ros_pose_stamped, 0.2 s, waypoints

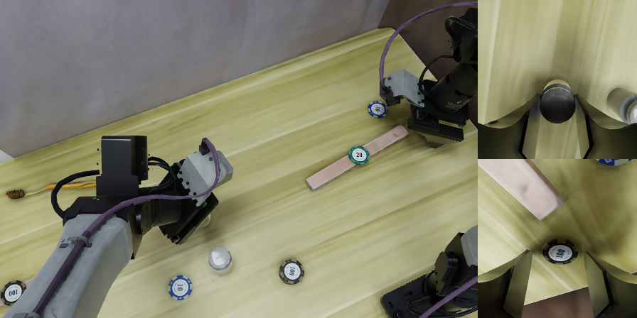R 262 -429 15, 7 15 -99, 83 -56 -2, 60. L 282 57 49, 11 -68 -72, -99 -17 1, 38. Camera 56 80 702, 40 -18 -90, -41 -91 0
right_pose: {position: {x: 0.2615, y: -0.4295, z: 0.0153}, orientation: {x: -0.880, y: -0.467, z: -0.067, w: 0.047}}
right_gripper: {position: 0.0602}
left_pose: {position: {x: 0.2823, y: 0.0565, z: 0.0487}, orientation: {x: 0.712, y: -0.595, z: 0.281, w: 0.245}}
left_gripper: {position: 0.0380}

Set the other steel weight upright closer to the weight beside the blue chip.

right_pose: {position: {x: 0.2644, y: -0.4310, z: 0.0147}, orientation: {x: -0.879, y: -0.469, z: -0.071, w: 0.042}}
right_gripper: {position: 0.0598}
left_pose: {position: {x: 0.2799, y: 0.0579, z: 0.0398}, orientation: {x: 0.712, y: -0.594, z: 0.284, w: 0.244}}
left_gripper: {position: 0.0196}
